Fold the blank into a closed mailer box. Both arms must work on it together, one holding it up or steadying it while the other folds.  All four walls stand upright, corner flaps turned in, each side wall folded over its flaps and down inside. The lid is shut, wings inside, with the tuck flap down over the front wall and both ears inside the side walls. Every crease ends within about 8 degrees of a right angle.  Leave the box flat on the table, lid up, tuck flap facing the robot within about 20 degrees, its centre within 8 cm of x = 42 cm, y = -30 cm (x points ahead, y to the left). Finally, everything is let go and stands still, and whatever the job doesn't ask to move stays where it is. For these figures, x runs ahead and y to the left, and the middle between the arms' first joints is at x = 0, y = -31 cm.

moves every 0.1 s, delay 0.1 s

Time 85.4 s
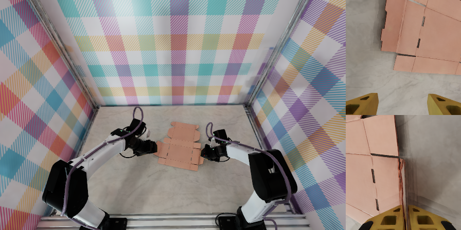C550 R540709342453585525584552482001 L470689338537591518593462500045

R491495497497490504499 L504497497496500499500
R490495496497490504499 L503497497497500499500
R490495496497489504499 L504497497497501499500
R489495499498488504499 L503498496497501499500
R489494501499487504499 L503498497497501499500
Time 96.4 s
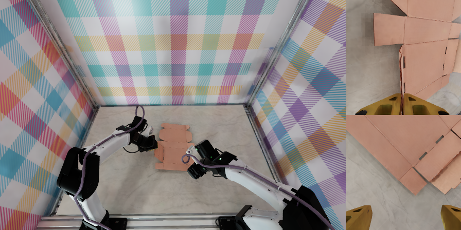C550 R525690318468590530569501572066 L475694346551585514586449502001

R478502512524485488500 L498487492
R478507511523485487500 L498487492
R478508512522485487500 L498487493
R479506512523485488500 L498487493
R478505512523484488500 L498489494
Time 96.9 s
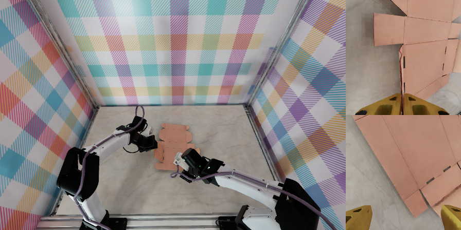C550 R513693317471586542547475584066 L475693346550585514586449502001

R478505511523484488500 L498490494
R479506510521485489500 L498491495
R483505509519487490500 L498491495
R486503508517490492500 L498491495
R492500508513494494500 L498491495
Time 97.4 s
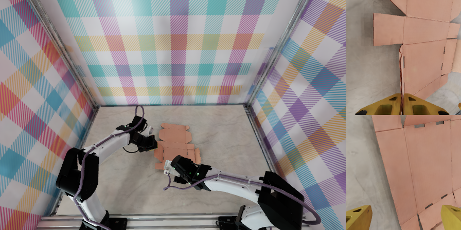C550 R505696318471582549526457586066 L475693346550585514586449502001

R494500507510497496500 L498491495
R496500507508499497500 L499492496
R494500506507499498500 L499496497
R492499505506500499500
R490497506506500500500
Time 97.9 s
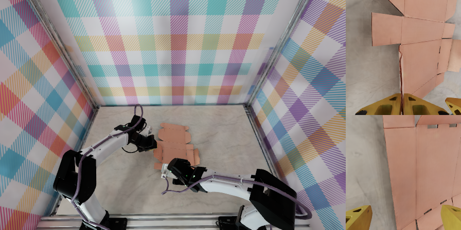C550 R502699317473581551518452586066 L475690345551585514586449502001

R488495507506500501500
R489492508507501502500
R491490509507501502500
R493489509507501502500
R494489509507502502500
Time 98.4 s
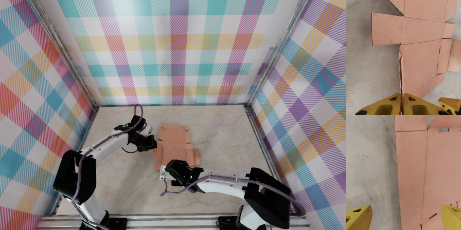C550 R500702316473582550515452587066 L475690345551585514586449502001

R495490509507502502500
R495490509507502502500
R495491509506502502500
R495491509506502502500
R495491509506502502500
R496491509506502502500
R496491508506502502500
R496491507506501502500
R496492507505501502500
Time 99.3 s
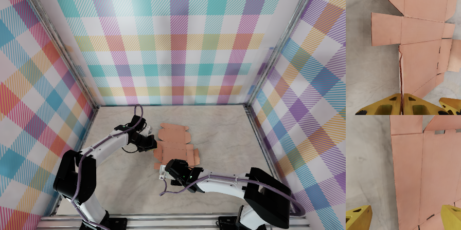C550 R500701317473582551516451586066 L475690345551585514586449502001

R496492506505501502500
R497493506505501501500
R497493506505501501500
R497493506505501501500
R496493506505501501500
R496493505505501502500
R497494505504501501500
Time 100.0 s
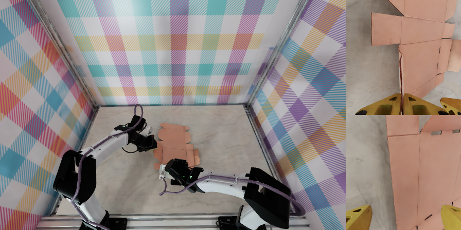C550 R500701317473581553517450585066 L475690345551585514586449502001

R498495504503500501500
R498495504
R498495503
R498496503
R498495503
R498495503
R498495503
R497503505
R497509506
R497513506
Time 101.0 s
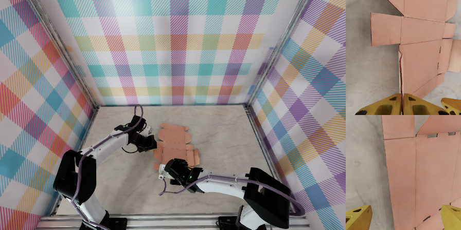C550 R499700318473580553517449585066 L475691345550585514586449502001

R499515505
R501513505
R504513504
R506514503
R506516501
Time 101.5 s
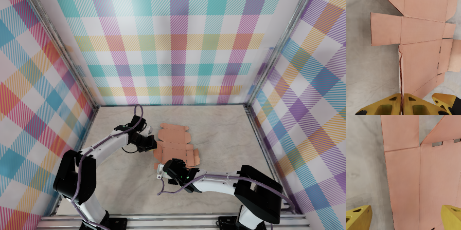C550 R496704319471579555518448584066 L475691345550585514586449502001

R507517500
R508515500
R508511500
R508509500
R508508500
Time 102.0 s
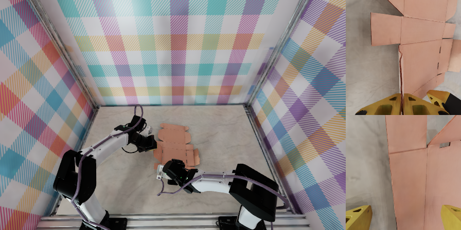C550 R495706320470578555518448584066 L475691345550585514586449502001

R509509499
R510509499
R510509499
R510509499
R510509499
R510509499
R508508499
R505504500
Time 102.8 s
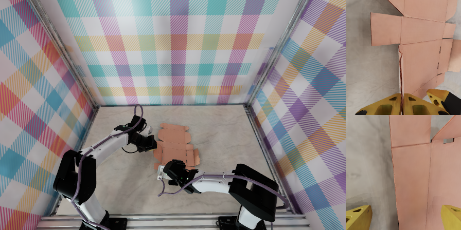C550 R497708319471579555517448584066 L475691345550585514586449502001

R502502501
hold
hold
R502501500
R502501500
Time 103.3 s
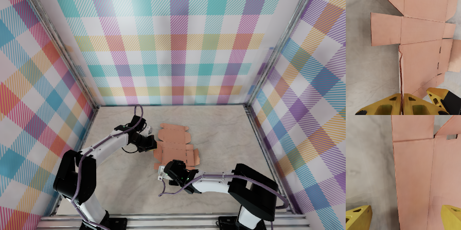C550 R497708319472579555517448584066 L475691345550585514586449502001

R502501500
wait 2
R501501505
R500500510
R499500514
R498500515
R496500516 L501499502502500499499
R495501516 L501498504
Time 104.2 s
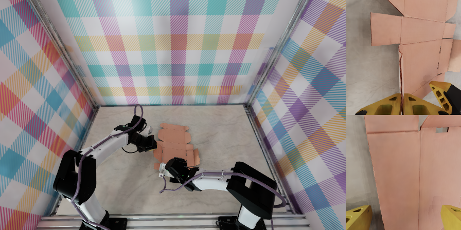C550 R499708324473578556518447583066 L475691345550585514586449502001

R495501510 L505507506504500499499
R495501504498498500500 L508514508505500498499
R494501499498497501500 L505523507504501498499
R494501498497498501500 L500527506502501498499
R494501499497498501500 L494524507502501496499
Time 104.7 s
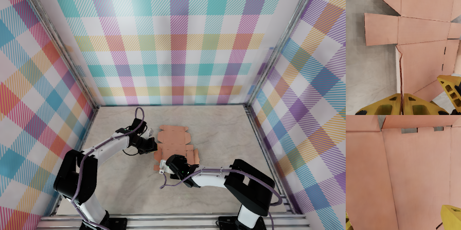C550 R499708327474577558518445582065 L475695343550585514586449502001

R494501498497498501500 L490523507501501495499
R494501498497498501500 L488522508502502494499
R494501498497498501500 L488520510502502492499
R495502500496497500500 L491521510503502492499
R495503501494497500500 L494523509503503492499
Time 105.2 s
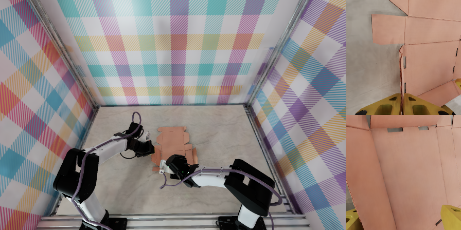C550 R499708327474577558518445582065 L471701343551585515585448503001

R495506498488495499474 L497525507502503492499
R496509493484493499474 L498525506501503492499
R496508491485493499485 L500519505501503493499
R495502490484493499500 L501513504501503494499
R495498490483493499500 L501508503500502495499
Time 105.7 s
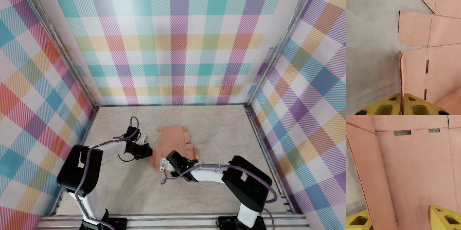C550 R499710329473584548515455588040 L468709343554583515583445503001

R496495492481493500500 L501507502500502496499
R498493492480493500500 L501507502500502496499
R498494492484493500500 L501507502500502496499
R497495492488494500500 L501507502500502496499
R496496493491495500500 L501507502500502496499
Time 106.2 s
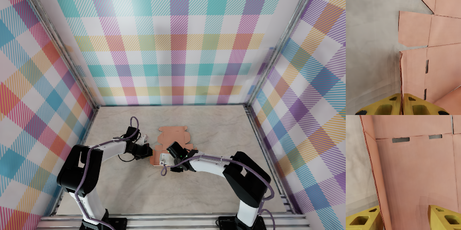C550 R498708330470590532512470595040 L468709343555582515583444503001

R496495496492496500500 L501507502500502496499
R495493499494496501500 L501507502500502496499
R496493500494497501500 L501507502499502496499
R496494497495497501500 L501507502499502496499
R496496496496497501500 L501507502499502496499
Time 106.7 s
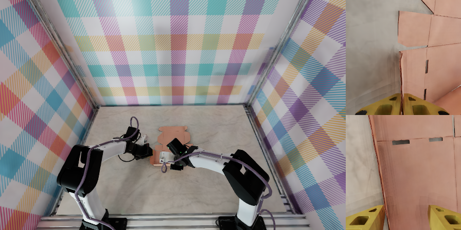C550 R498707331469591527509474596040 L468709343555582515583444503001

R496497495496497501500 L501507502499502496499
R496497495496498501500 L501507502499502496499
R497497495497498501500 L500507502
R497496495497498501500 L499506501
R496496496497498501500 L499506501
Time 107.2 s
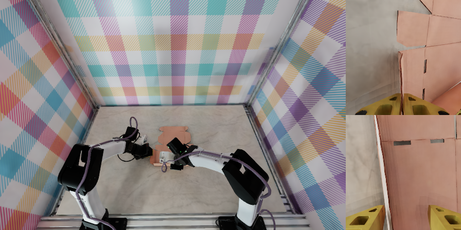C550 R497707331469591526509475597040 L468709344559579514580440501001

R496495496497498501500 L499506500
R496495496497498501500 L499506500
R496495496497499501500 L499506500
R496495496497499501500 L499506500
R496495496497499501500 L499506500
R496495496497499501500 L498506499
R496495496497499501500 L498505499499499503499
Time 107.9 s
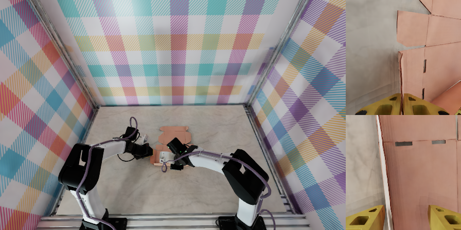C550 R498707331469592526508475597040 L468710344560579514579439500001

R497496496497499501500 L498505499499499503499
R498498496 L498506499499499503499
R499500497 L497506499499499503499
R499500498 L497505499499499503499
L497505499499499503499
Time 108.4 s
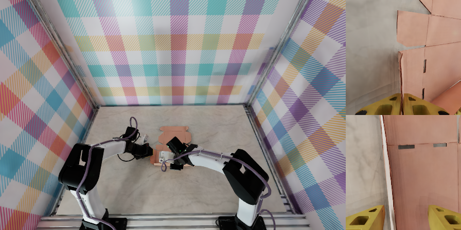C550 R497706331469592524508478597040 L468710344560579514579439500001

L498505499499499503499
R512501491495498500500 L498506499499499503499
R525503484490497500500 L498506499499499503499
R527503483490497500500 L497505499499499503499
R536502481489497499500 L497505499499499503499
R539498481489496499500 L497505499499499503499
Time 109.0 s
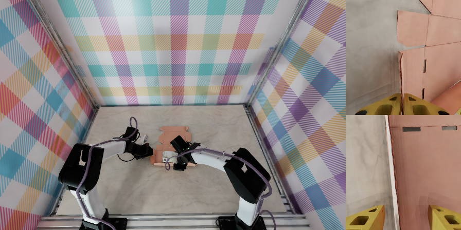C550 R502708329469594516508486599040 L468710344560578514579439500001

R544495482489495500500 L498505499499499503499
R549495483488495499500 L498505499499499503499
R548497483488494500500 L497505499499499503499
R545497483489493500500 L497505499499499503499
R528498495493493503500 L497505500499499503499
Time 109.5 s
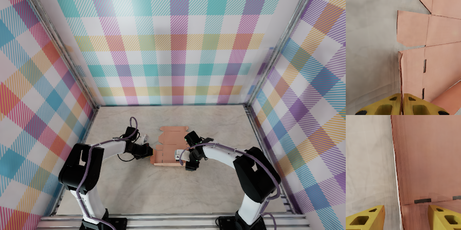C550 R519708329470595504508499600040 L468710344560578514579439500001

R511498505497493506500 L497505499499499503499
R500498506499494506500 L497505499499499503499
R494499512500495507500 L497505499499499503499
R493500513499496506500 L497505499499499503499
R494500515499497506500 L497505499499499503499
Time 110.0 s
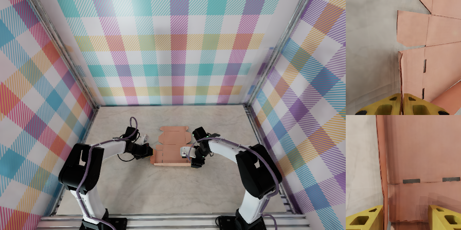C550 R523708332465594500504502600040 L468710344560578514579439500001

R495499511500498504500 L497505499499499503499
R494499506500498504500 L497505499499499503499
R493500503499498503500 L497505499499499503499
R492500504499498504500 L497505499499499503499
R491501504500498504500 L497505499499499503499
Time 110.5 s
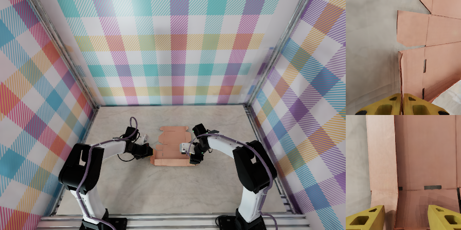C550 R521708338461592499503502600040 L468710344560578514579439500001

R491500503500498503500 L497505499499499503499
R491500504500499503500 L497505499499499503499
R493500504 L497505499499499503499
R497501502 L496505499499499503499
R498501500 L497505499499499503499
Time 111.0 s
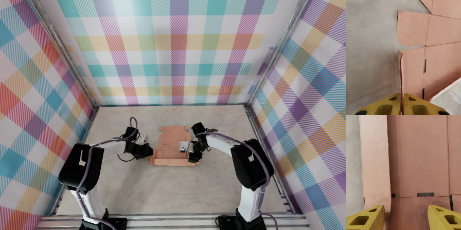C550 R520708340459591499503502600040 L468710344560578514579439500001

R497501499 L497505499499499503499
R497501499 L497505499499499503499
R497501499 L497505499499499503499
R497501499 L497505499499499503499
R497501499 L497505499499499503499
R497501499 L497505499499499503499
R498501499 L497505499499499503499
R498501499 L497505499499499503499
R499501499 L497505499499499503499
L497505499499499503499
R508492495498499499500 L491500490498499503535
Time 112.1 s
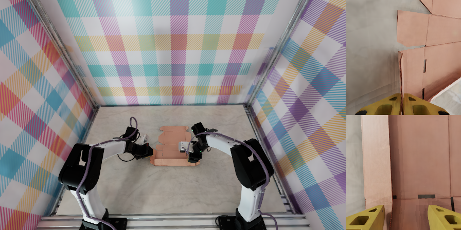C550 R519708339459591499503503600040 L468710344560578514579439500001

R516484491496499498500 L486494481498499503535
R515471496497499499500 L487494481497499503523
R512460501499499500500 L490489487
R505461508500505503500 L491480493
R501467512500512506500 L490475494501500501500
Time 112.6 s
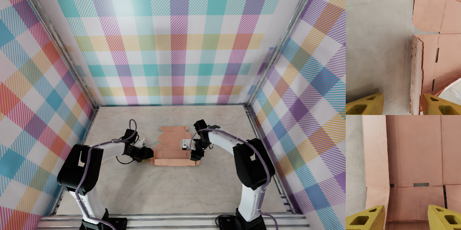C550 R522703341459591497503505600040 L466712340558580511581441503035

R503476512496518507500 L489469495
R504480513494522507500 L489466497
R503480517494524507500 L491463501503500500500
R501482518494524507500 L492460505505500499500
R500485520494525508500 L498461507510506499489
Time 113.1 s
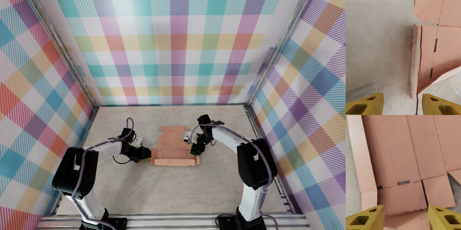C550 R523698347453588502523510597040 L463708338557581509581442505035

R501489521494525508500 L504463506515512499489
R501492523494526508500 L510466505518517500493
R501495524494526508500 L513466504519520500500
R500498525494526508500 L516467504520522499500
R500500525494526508500 L520469503521523499500
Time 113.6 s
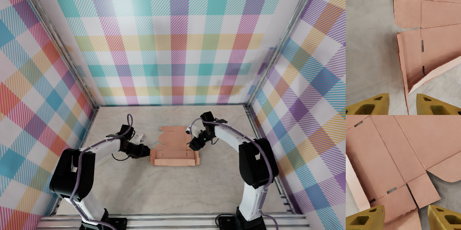C550 R524696352449585508546519587040 L463703340558581511582443490024

R500500525494526508500 L521473501521523499500
R501500525494526508500 L522475501521523499500
R501501525494526508500 L522477502521523499500
R502502525494526507500 L522478504521523499500
R502503525494526507500 L522480505521523499500
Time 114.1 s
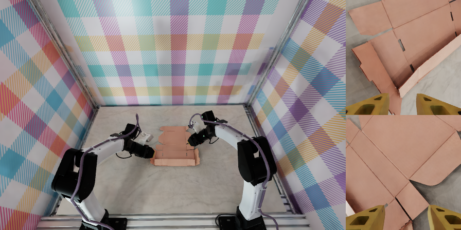C550 R525697359446583517567530568040 L469701339559580510576449459024

R502503526494526507500 L522483506521523499500
R503503527494527507500 L522486506521523499500
R505502528495527507500 L522489506521523499500
R505502529496528506500 L522489507521523499500
R506502530496528505500 L522489508521523499500
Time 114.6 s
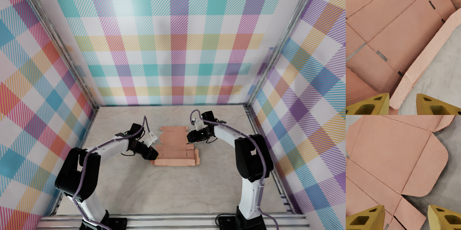C550 R525701366445580524581543541040 L476700338561579507559460430024

R506503530496528505500 L522489509522523499500
R507505530497528505500 L522490509522523498500
R507508525496528505500 L521492508522523499500
R507511519496528505500 L520494509522523499500
R506510512496521503500 L519495509522523499500
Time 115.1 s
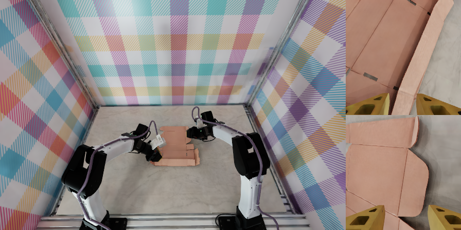C550 R525703372448579532585551512040 L482702337562578504537475411024

R506510505497514501500 L518497509522523499500
R506509502498509499500 L516498510522522498500
R506508501499507498500 L514499510522522498500
R507508501500505498500 L512500510518516498500
R507508501500505497500 L511501510514510497500
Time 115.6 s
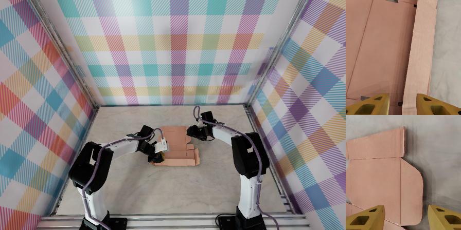C550 R525704374449578536584555500040 L486707337563578502513492401024

R507508501500504497500 L510502507509506498500
R506508501500504497500 L509505504506504498500
R506508501501504497500 L507503501504502499500
R506508501501504497500 L506499500504502499500
R506507501501504497500 L505497499503501499500
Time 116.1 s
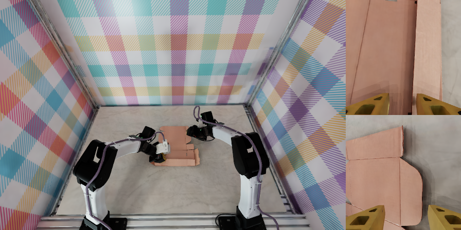C550 R525704374449578536584555499040 L487710339564577503507498400024

R507507501501504497500 L504500499503501499500
R507507501501504497500 L504503500503501499500
R507507501501504497500 L504506499
R506506502501504497500 L504508499
R506506502501504497500 L503507498
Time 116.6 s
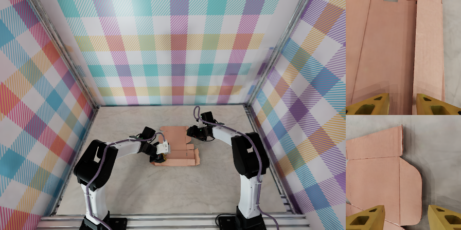C550 R526705374449578536584555499040 L488711339564576505507500400024

R505505502501503498500 L502510497
R505504502501502498500 L501513495500501501500
R504504501 L501515494
R504504501 L500515493
R503504500 L499515493
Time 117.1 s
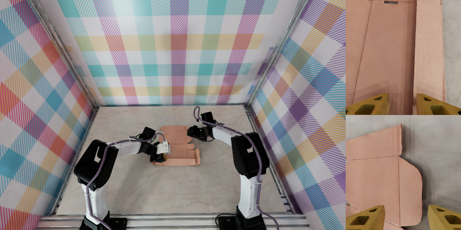C550 R526705374450579537584554498040 L489711340566575506506502400024

R504504501 L498515493498500503500
R504504500 L498515492498500503500
R504504501 L498515493498500503500
R503504500 L498515493498500503500
R503504500 L498515492498500503500
R504504500 L498515492498500503500
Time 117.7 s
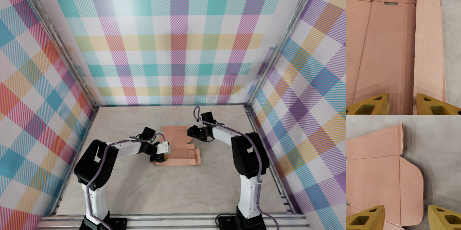C550 R526705374450579537584554498040 L489711340567574506506502400024

R504504501 L498515492498500503500
R504504501 L497515492498500504500
R504504500 L497515492498500504500
R504504501 L497515492498500504500
R503504500 L497515492498500504500
R503504500 L497515492498500504500
R504504500 L497515492498500504500
R504504501 L497515492498500504500
R504504501 L497515492498500504500
R504504500 L497515492498500504500
R504504501 L497515492498500504500
R503504500 L497515492498500504500
R503504500 L497515492498500504500
R504504501 L497515492498500504500
R504504501 L497515492498500504500
R504504501 L497515492498500504500
R503504500 L497515492498500504500
R505506501 L497515492498500504500
R506507501 L497515492498500504500
R506507501 L497515492498500504500
R505508500 L497515492498500504500
R503506500 L497515492498500504500
R502504500 L497515492498500504500
R502503500 L497515492498500504500
R502503500 L497515492498500504500
R503503501 L497515492498500504500
R504503501 L497515492498500504500
R504503501 L497515492498500504500
R503503501 L497515492498500504500
R503503501 L497515492498500504500
R504503501 L497515492498500504500
R504503501 L497515492498500504500
R504503501 L497515492498500504500
R503503501 L497515492498500504500
R503503501 L497515492498500504500
R503503500 L497515492498500504500
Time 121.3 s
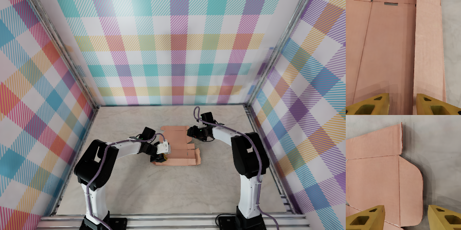C550 R526705374450579537584554498040 L489711340567574506506502400024

R503503501 L497515492498500504500
R503503500 L497515492498500504500
R503503500 L497515492498500504500
R502503500 L497515492498500504500
R503503500 L497515492498500504500
R503503500 L497515492498500504500
R503503500 L497515492498500504500
R502503500 L497515492498500504500
R502503500 L497515492498500504500
R502502501 L497515492498500504500
R502501501 L497515492498500504500
L497515492498500504500
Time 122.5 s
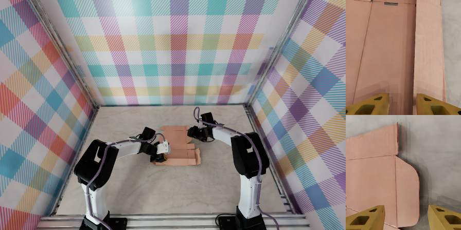C550 R527706374452579537585553498040 L489711340567574506506502400024

L497515492498500504500
L497515492498500504500
L497515492498500504500
R500494491498493501510 L497506492496500505500
R501489482497485502510 L497498491494500506500
R501482476496477503506 L499487496495500505500
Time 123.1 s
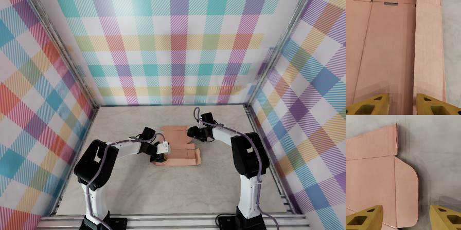C550 R527706374452579538585553498043 L489711340567574506506502400024

R501474474497473504500 L502476502497500504500
R499466477501471504500 L504477503
R496464477503470505500 L504481502
R493466473503469505500 L500487510500501500506
R492466472504469505500 L497490519500501500506
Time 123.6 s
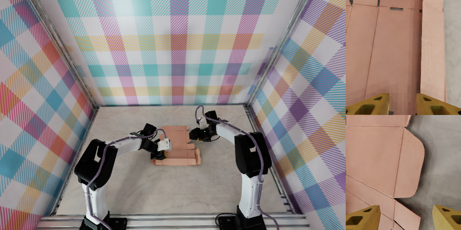C550 R529703367444580520582553519049 L489707342564576504506500400025

R491469470504469505500 L497500523502501499500
R490472469504470505500 L496509520
R489475468503470505500 L496507510
R488476467503470505500 L499499506
R487478467502470505500 L503491508504500497500
